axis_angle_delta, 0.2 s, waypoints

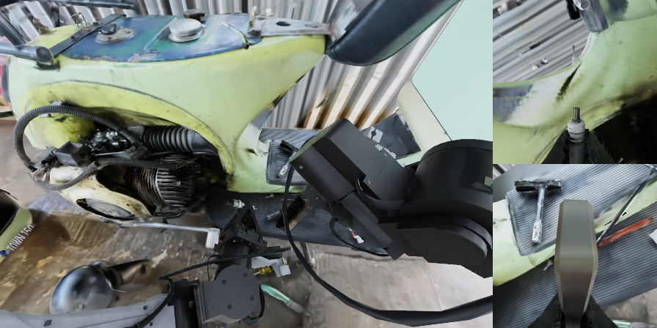R 270 -134 224, 64 -10 -76, -46 -84 -27, 11. L 256 19 153, 98 -18 -12, -2 50 -87, 11. Camera 70 16 553, 61 1 -79, 1 -100 0

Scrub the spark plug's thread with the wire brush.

right position: 1.7 1.1 1.2; rotation: 0.57 -0.74 -0.37 7.3; gripper: 0.0
left position: -1.4 -0.7 -0.6; rotation: 0.16 0.33 -0.93 5.8; gripper: 0.0
